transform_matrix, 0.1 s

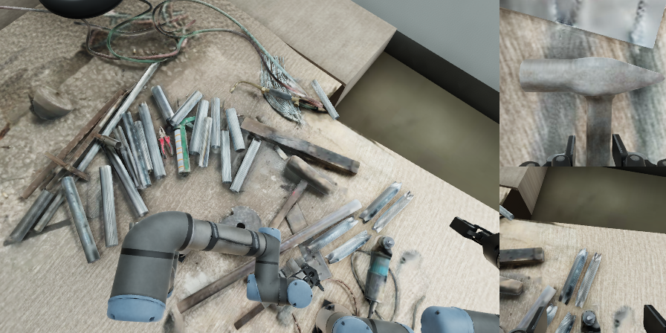R 373 -421 545, 52 1 -86, -1 -100 -1, 87. L 50 -134 51, 2 -1 -100, -45 -89 0, 37. Camera 52 37 1258, 29 14 -95, 45 -90 0
right matrix: 0.857 -0.007 0.515 0.373 -0.011 -1.000 0.006 -0.421 0.515 -0.011 -0.857 0.545; gripper: 0.087
left matrix: 0.892 -0.452 0.020 0.050 -0.452 -0.892 -0.009 -0.134 0.021 -0.001 -1.000 0.051; gripper: 0.037

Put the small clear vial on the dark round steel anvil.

left matrix: 0.957 -0.284 0.048 0.103 -0.284 -0.959 -0.019 -0.106 0.051 0.005 -0.999 0.110
